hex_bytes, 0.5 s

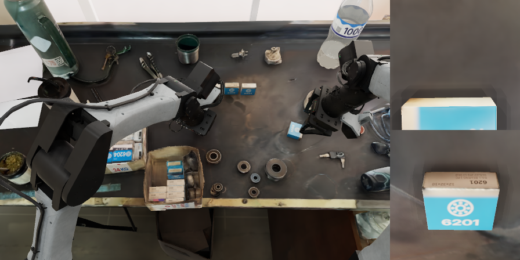R 276 637 383, -31 94 15, -37 3 -93, 64. L -6 687 408, 18 94 29, 86 0 -52, 35. Camera 708, -3 87 49, 100 3 0

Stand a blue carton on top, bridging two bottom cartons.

7F97F87F17FF7F3803581800800800800800800B1B
